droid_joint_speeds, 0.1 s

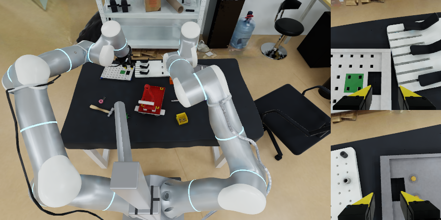R joints 52 -81 -61 75 18 49 18, 837 -182 80, 34 -3 -94, -13 -99 -2, 33. L joints -6 -55 10 67 44 41 -15, 800 201 83, 27 -6 -96, -13 -99 2, 34. Camera -115 -42 965, 55 -1 -84, 1 -100 2

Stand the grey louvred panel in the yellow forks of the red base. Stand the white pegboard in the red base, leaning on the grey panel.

[-0.26, -0.17, 0.06, -0.23, 0.00, 0.09, 0.02, 0.62, 0.14, -0.24, 0.01, -0.17, 0.01, 0.16, 0.02, 0.62]
